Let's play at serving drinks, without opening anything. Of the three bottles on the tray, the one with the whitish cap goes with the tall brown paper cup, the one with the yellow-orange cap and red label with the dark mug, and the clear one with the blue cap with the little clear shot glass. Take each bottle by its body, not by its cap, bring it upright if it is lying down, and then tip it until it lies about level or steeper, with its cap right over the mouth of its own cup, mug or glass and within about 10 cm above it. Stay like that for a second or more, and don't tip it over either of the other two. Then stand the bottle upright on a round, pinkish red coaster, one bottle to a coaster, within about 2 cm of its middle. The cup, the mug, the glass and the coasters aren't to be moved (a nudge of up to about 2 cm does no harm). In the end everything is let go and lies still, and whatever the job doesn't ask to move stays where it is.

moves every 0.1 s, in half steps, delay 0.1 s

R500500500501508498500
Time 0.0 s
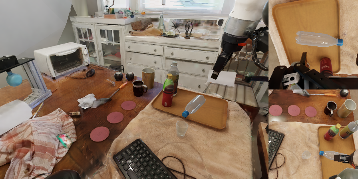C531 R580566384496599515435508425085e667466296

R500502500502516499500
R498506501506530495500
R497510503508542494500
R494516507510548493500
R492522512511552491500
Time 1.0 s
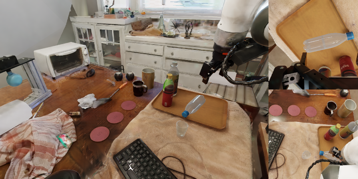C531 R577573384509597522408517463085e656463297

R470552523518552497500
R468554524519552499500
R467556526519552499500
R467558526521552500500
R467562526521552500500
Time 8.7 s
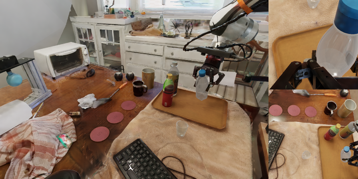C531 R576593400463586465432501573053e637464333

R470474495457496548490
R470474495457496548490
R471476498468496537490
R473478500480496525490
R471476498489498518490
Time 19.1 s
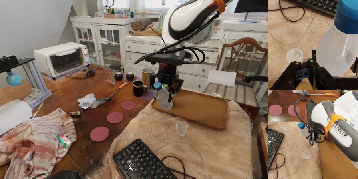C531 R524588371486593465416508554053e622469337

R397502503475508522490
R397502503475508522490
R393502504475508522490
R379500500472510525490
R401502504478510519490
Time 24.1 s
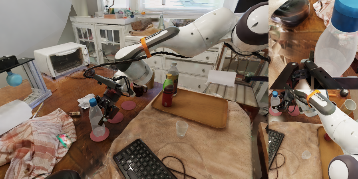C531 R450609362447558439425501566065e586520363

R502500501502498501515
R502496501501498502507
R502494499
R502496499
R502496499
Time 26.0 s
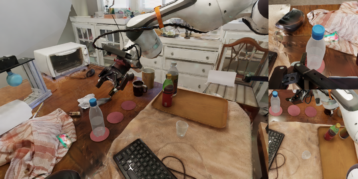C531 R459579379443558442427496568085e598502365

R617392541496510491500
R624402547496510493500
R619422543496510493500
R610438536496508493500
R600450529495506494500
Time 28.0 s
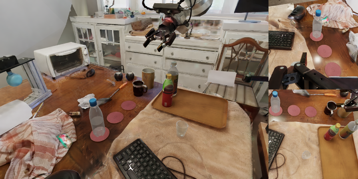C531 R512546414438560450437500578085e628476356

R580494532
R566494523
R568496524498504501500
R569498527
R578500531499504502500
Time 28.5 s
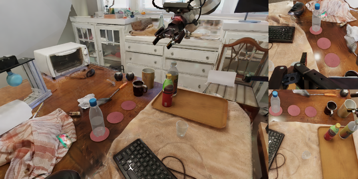C531 R526546423436560451439500579085e632476356

R564500523
R566504523498502501500
R567508526498502501500
R574514532498504501500
R560512524
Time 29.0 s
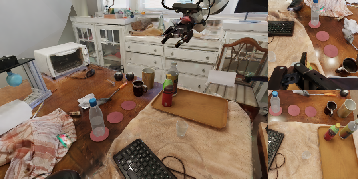C531 R537547430435560453441500581085e635476357

R561518526
R562526529498502501500
R569536535
R555532526498502501500
R554542528
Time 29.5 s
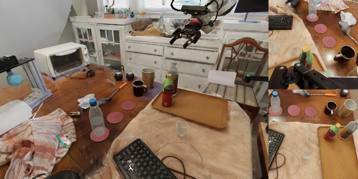C531 R550550438433560456445499584085e638476359

R554548530498502501500
R559556534
R547548526498500501500
R543558525498502501500
R537568523498502499500
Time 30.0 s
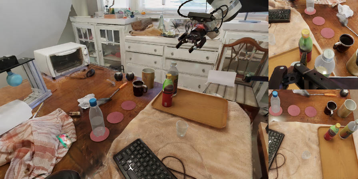C531 R560558444430559458448499585085e641479363

R534576525498504499500
R527568520
R516566515
R506560508500502500500
R501556504
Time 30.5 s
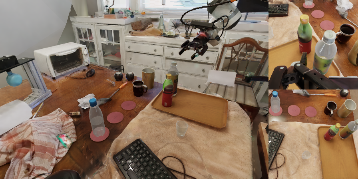C531 R566569448429558459450500587085e642483367

R499550502
R498544499500502500500
R498538499
R497534497
R497530497
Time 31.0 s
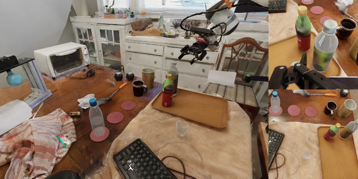C531 R566576448429557460451501587085e642485370

R497530497
R496530499502502501500
R496524499
R496518499
R495512496
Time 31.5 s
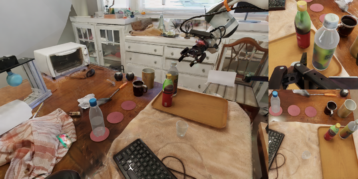C531 R567580448429558460452500588085e642486370

R495510496
R495510496
R495510496
R495508496
R494504498
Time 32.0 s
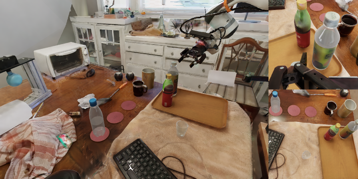C531 R567581448428558461452500588085e642486371

R494502498
R496500501
hold
hold
hold
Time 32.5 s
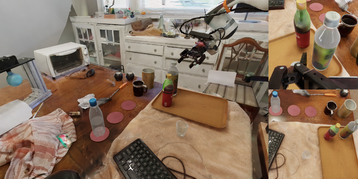C531 R566581448428558461452500588085e642486371

hold
R474504488
R449510475
R428520462
R419528456
R426542455
R436552461
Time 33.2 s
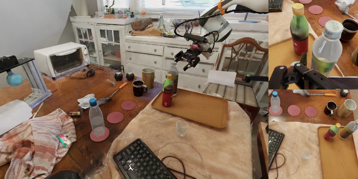C531 R555584444428557461452499588085e639486370

R456568471
R472582481
R488570492
R496552499
R499526504
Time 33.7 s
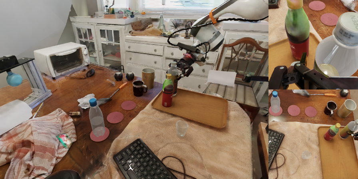C531 R548597438429558461452500588085e635489372

R498506506
R498496508500500500460
R498494508500500500460
R498494508500500500460
R498494506500500500460
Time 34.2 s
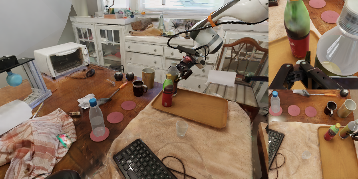C531 R548599438428558461452500588068e635490374

R499496504500500500460
R499496502500500500460
R499498502500500500460
hold
hold
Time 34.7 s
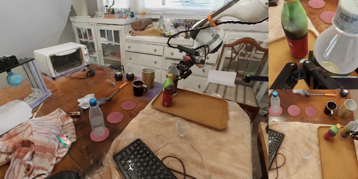C531 R548599439428558461452500588064e635490373

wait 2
R500476500
R500452500
R500406500
R502366494
R503384488
R508418486
R511460482
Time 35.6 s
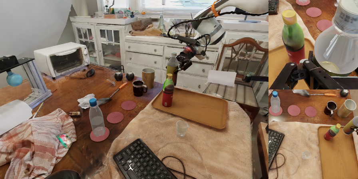C531 R546586441428558462452498588064e635486370

R512490481
R512502481494500498490
R512502481494500498490
R511500484
R509496490
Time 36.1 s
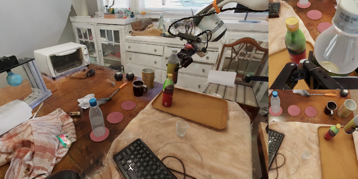C531 R547582440428558462452499588064e635484368

R506492493
R505492497
R502492499
R501496498
hold
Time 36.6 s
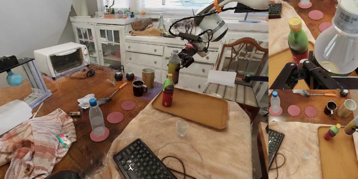C531 R548581439428558461453500588064e636483367

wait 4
R497500503
R497500503
R497500503
R497500503
R497500503
R497500503
R499500504
R499500504
R492490527508506488490
R487478550516510475490
R483474572523514463490
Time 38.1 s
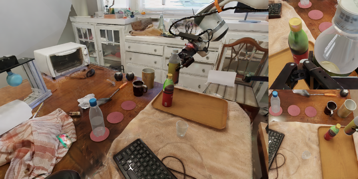C531 R548581440429559463454500589064e635483366

R478472583527514456490
R476478589530514455490
R479486594530514453490
R483498595530512453490
R484504597532512453490
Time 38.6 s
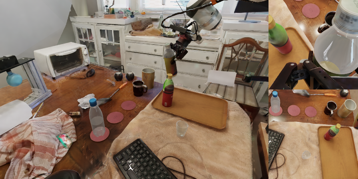C531 R544576454443580480461496592064e629482364

R482512599532512455490
R480518598534510456490
R479524594534510456490
R477526591536510456490
R480526584536508456490
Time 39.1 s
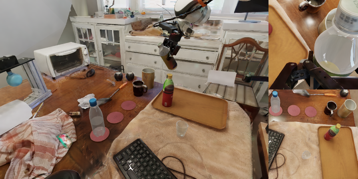C531 R542575467466594499466488593064e621485364

R481524580536508456490
R483524572538506455490
R484522568540504455490
R485522560540504455490
R484522554540502455490
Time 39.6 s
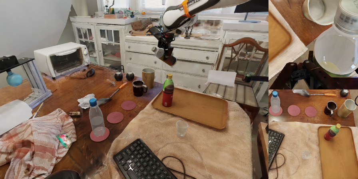C531 R541578477492598520467479592064e610491364

R488516542530500467490
R489514538530500467490
R493510538533498466490
R494506534529498471490
R490508528530498467490
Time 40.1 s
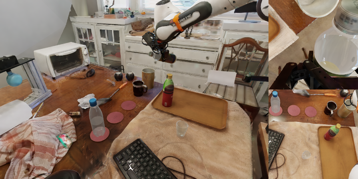C531 R540581482512593535464471589064e601496362

R488510528534496462490
R490508526540496457490
R489510522541496454490
R489506518541494452490
R491500516541494452490
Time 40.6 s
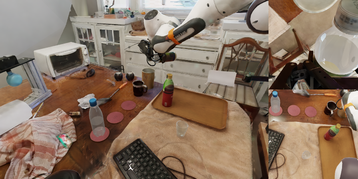C531 R541584484530581551458463583064e594501359

R491494516532494463490
R490490514522496475490
R492484514513496483490
R494480515510496486490
R494480513508496488490
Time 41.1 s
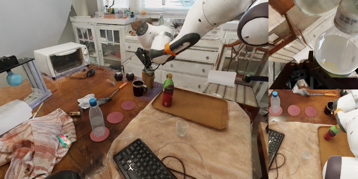C531 R540585485540569560453459578064e587506356

R491484510508494488490
R490490505505494491490
R491498502504496493490
R496500501
hold
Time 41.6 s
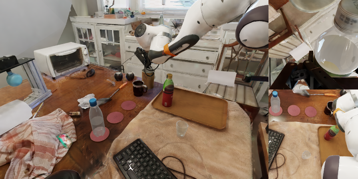C531 R539583486542565564449459576064e587507356

hold
hold
hold
hold
hold
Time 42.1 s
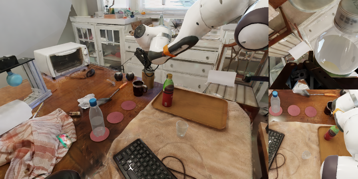C531 R539583486542564564449459575064e587507356

hold
R499496498488500513490
R497492495478500527490
R495484494468500539490
R493476494462498545490
R492468491461496549490
R487466486460496551490
R481466480462494551490
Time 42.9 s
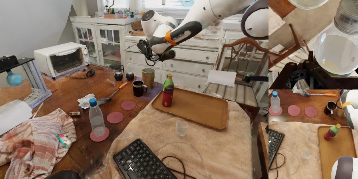C531 R540581487529581551458464583064e593503360

R478468477462494551490
R474468474463494550490
R473466471463494550490
R472464467463494550490
R471462462463494550490
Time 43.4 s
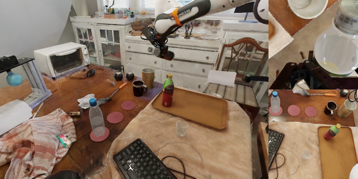C531 R538575484502595531465472589064e603497365

R470460460463492548490
R467458457463492548490
R464458452463492548490
R462458451465492550490
R459458446465492550490
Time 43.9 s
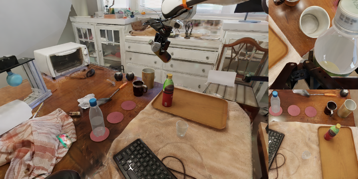C531 R533570479475596509467483593064e611495369

R458458444465492550490
R455456439465492548490
R452456436467490549490
R447458430466490551490
R447462426466490551490
